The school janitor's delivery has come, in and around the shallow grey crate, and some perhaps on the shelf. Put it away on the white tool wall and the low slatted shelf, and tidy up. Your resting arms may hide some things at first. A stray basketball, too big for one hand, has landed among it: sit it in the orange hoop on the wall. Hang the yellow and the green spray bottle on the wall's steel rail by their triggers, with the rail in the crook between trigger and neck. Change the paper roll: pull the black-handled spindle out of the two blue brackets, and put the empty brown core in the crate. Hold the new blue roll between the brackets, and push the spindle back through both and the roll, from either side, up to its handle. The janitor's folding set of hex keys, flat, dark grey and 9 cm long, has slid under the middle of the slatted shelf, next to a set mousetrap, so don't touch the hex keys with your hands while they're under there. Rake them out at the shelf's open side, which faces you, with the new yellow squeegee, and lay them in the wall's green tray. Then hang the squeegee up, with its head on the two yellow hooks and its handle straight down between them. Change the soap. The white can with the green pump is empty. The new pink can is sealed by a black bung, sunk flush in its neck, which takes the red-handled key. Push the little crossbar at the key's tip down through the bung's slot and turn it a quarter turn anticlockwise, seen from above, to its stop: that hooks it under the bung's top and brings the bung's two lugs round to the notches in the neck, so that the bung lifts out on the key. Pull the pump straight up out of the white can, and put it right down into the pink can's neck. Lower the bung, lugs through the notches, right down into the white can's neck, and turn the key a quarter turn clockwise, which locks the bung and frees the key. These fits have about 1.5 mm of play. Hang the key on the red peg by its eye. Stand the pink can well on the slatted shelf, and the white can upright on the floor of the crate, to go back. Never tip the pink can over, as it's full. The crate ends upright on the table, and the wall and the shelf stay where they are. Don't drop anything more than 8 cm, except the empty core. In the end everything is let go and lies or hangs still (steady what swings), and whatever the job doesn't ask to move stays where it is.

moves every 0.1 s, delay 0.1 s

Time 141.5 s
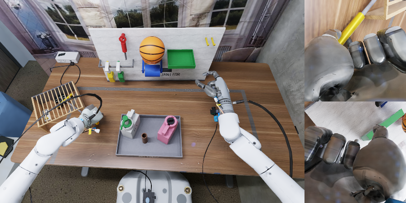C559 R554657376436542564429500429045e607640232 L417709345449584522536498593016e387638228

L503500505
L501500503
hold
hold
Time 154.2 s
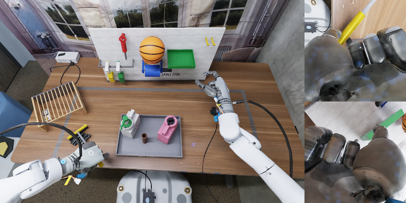C559 R554657376436542564429500429045e607640232 L440692288479597513557502582016e381626190

L530494487497497497490
L530493489498497497490
L531493489498498497490
L520495493
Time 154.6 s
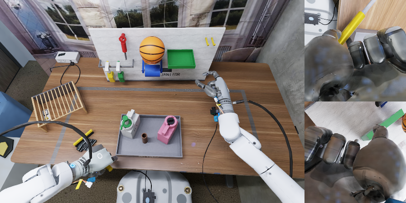C559 R554657376436542564429500429045e607640232 L451690283481598508553503585016e382628189

L509498497
hold
hold
hold
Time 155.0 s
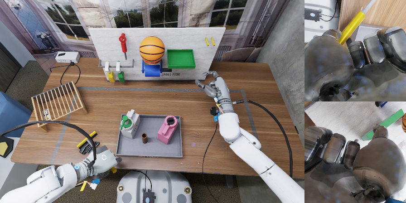C559 R554657376436542564429500429045e607640232 L453689283482598508553503585016e382628189

L497497493499505499490
L493495485498509497490
L488495483498511498490
L486495483497511499490
L487495483497511499490
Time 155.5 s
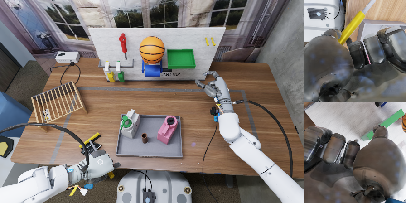C559 R554657376436542564429500429045e607640232 L451687276488599507566503575016e381625188

L487495484498511499490
L491497491498506500490
L495499498
hold
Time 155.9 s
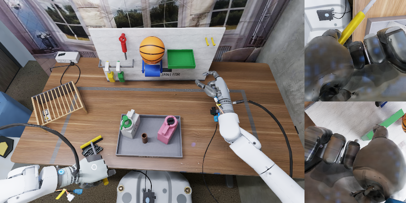C559 R554657376436542564429500429045e607640232 L448685272489599505572504569016e379621189

hold
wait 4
R476503487503493499507 L498487502
R452506473506485499507 L496473505
R441510463505483498507 L494469511502499500490
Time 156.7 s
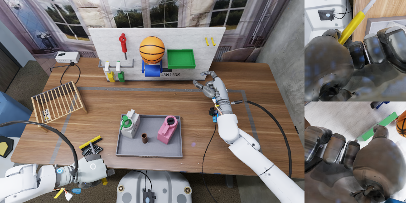C559 R544657371430539559437505422050e607640231 L447680272490599504572505569016e378620189

R444508462504485497505 L492472513504499500490
R444501461504485497506 L488476521507496499490
R444499460504486496500 L485479528509493498490
R445498459503487495505 L479480537511491497490
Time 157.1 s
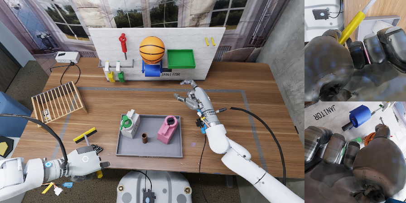C559 R524658358422540548452512413057e607641229 L444672278490599510570500572016e377618190

R444498458503487494500 L476479543512492496490
R445498458503487493505 L473481545512492494490
R445497457502487493500 L473482546511493493490e505518510
R445497457502488493505 L472484545511493493490
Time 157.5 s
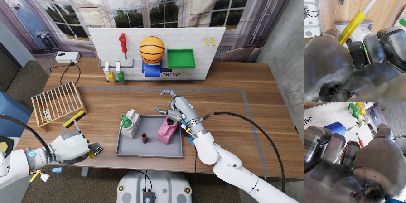C559 R502658342419546536470520407062e606642229 L435665294495597524561484577016e379622191

R445497457503488492500 L473485546511493492490
R445499457502488491505 L472486545510494491490
R445500458502488490500 L471487545510494491490
R444503458501487488506 L471487545511494490490
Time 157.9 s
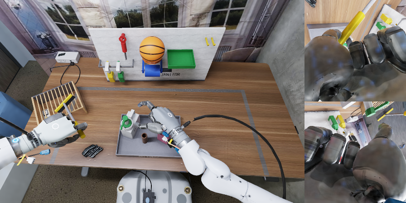C559 R480658326421556524489526404068e603645232 L423659312503593538552467579016e380628197

R444506458501487487505 L472487544511494489490
R444510461501487486506e470513525 L471486544510494487490
R444516462500487484500e463511530 L471486544511494486490
R448523469500488482505 L470486544511493485490
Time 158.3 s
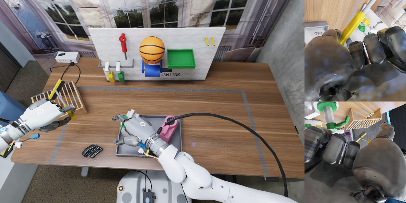C559 R455663309433573510515526405076e590649244 L410654332514584553536446576016e382634208

R452529475500488481500 L470486543511493483490
R457537484499488480500 L469484542511493482490
R461542491499489479500 L469484541511492481490
R469548504500490479500 L482489525507495488490
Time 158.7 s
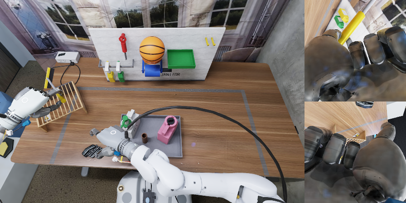C559 R435676300455589498537517409079e572648259 L397648348527569567513429569016e385637219

R473552510499491480500 L496496509502499495490e498496506
R480558521498492479500 L502497502e495494499
R483561527498492479500
R494538523500496488500 L501502500
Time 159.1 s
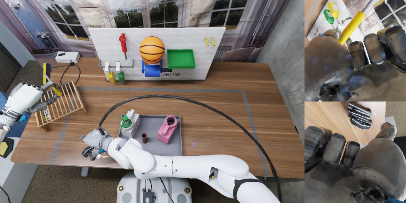C559 R424697305481598490553502415079e556642269 L396647351529567568510427568016e385637222

R503515514501500495500
R503504504
hold
hold
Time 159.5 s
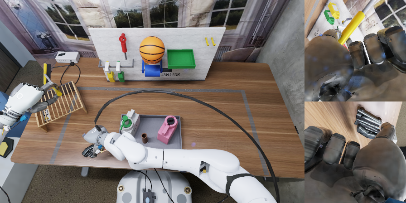C559 R425701308486599491553500415079e550640271 L396648351529567568510427568016e385637222

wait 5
R499513500500504500500
R497526500500507501500
R497532495499505500500
R498531495
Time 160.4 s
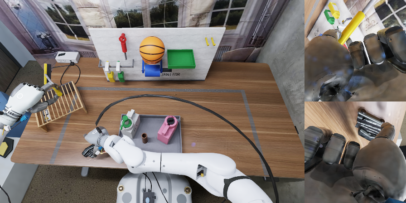C559 R424709308485599492548500412079e548642269 L396648351529567568510427568016e385637222

R498517499
R501507499
R501502499500500500460
R500502499500500500460
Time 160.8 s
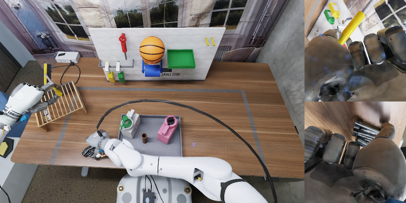C559 R423712307485598492548500412059e546644267 L396648351529567568510427568016e385637222

R502503501500501500460
R502503501500501500460
R502503501500501500460
R502503501
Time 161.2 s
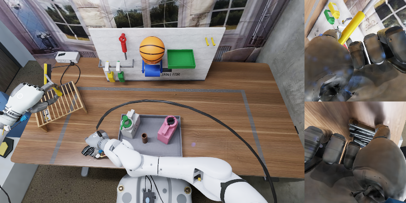C559 R423712308484598492547501412058e546644267 L396648351529567568510427568016e385637222

R502496501
R502488501
R501482500
R498477501
R498484501
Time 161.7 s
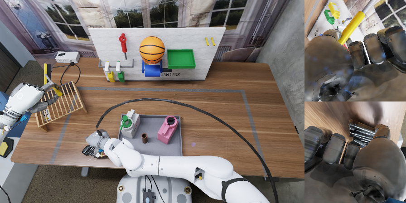C559 R424707307485599492547500412058e547643268 L396648351529567568510427568016e385637222

R498492502
R499497501
R499498501
R499498501
R499498501
R499498501
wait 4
R512476493
R524453487499500500490
